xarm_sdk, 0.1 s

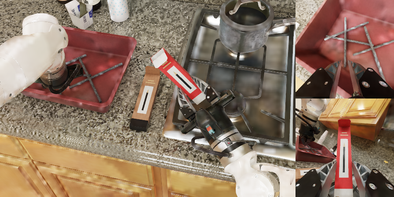R 556 -31 143, 82 53 20, 36 -76 53, 37. L 623 329 47, 34 19 -92, 24 -97 -11, 17. Camera -13 -19 839, 60 9 -79, 6 -100 -7
right.set_servo_cartesian([555.8, -31.0, 142.5, 69.1, -55.1, 140.1])
right.set_gripper_position(365)
left.set_servo_cartesian([623.4, 329.2, 47.2, -173.3, -22.0, 11.3])
left.set_gripper_position(162)

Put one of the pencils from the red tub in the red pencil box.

right.set_servo_cartesian([555.9, -31.0, 142.5, 69.3, -55.2, 140.0])
right.set_gripper_position(233)
left.set_servo_cartesian([626.0, 329.7, 42.5, -173.0, -22.2, 11.3])
left.set_gripper_position(171)
